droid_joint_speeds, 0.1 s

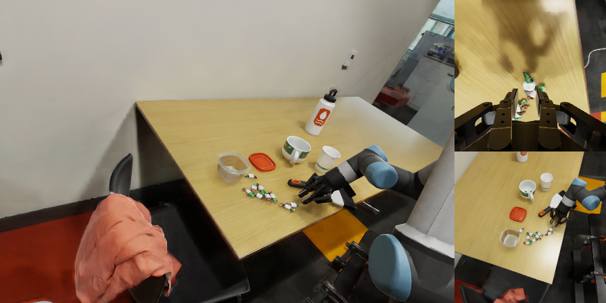R joints -241 -63 130 -142 -58 64, 420 -213 53, 36 44 -82, -77 63 0, 25. Camera 296 644 661, 42 -71 -56, -71 -64 29

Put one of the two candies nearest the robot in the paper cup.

[0.00, 0.11, -0.01, -0.10, 0.00, -0.01, 0.70]
